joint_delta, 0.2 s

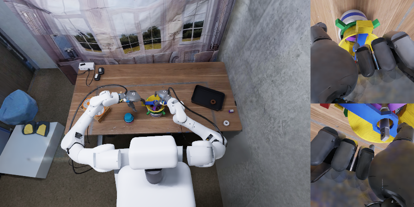R joints -41 -43 -41 -137 -52 -45 49, 484 -36 188, 2 21 -98, -100 4 -2, 63, tips -58 -132 232, -56 -209 233, -17 -148 130, 6 -146 128, 25 -145 122. L joints 33 60 29 -111 22 -35 -38, 434 101 196, 0 -1 -100, 73 -69 1, 69, tips -88 127 220, -89 210 219, -37 148 124, -17 150 123, 3 155 118. Camera -130 -5 1335, 46 -2 -89, -5 -100 -1

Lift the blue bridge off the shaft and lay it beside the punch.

R487507490522501511473502t500500500i500500500r500500500 L500500500500500500500503t500501500i500500500
